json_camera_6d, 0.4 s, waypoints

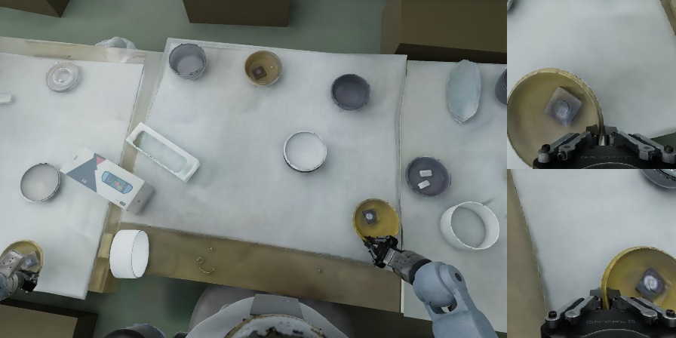R 339 213 1052, -25 -15 96, 48 -88 -2, 8. L -660 321 1047, -17 18 97, 85 53 5, 8. Camera 1132, -5 -30 -95
{"right": {"position": [0.339, 0.213, 1.052], "rotation": [-0.844, -0.452, -0.289, 0.476, -0.880, -0.015], "gripper": 0.008}, "left": {"position": [-0.660, 0.321, 1.047], "rotation": [0.506, -0.828, 0.242, 0.845, 0.532, 0.052], "gripper": 0.008}}

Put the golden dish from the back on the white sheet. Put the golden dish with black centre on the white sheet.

{"right": {"position": [0.338, 0.209, 1.039], "rotation": [-0.846, -0.449, -0.288, 0.472, -0.881, -0.015], "gripper": 0.000}, "left": {"position": [-0.660, 0.320, 1.047], "rotation": [0.511, -0.825, 0.242, 0.842, 0.537, 0.052], "gripper": 0.000}}
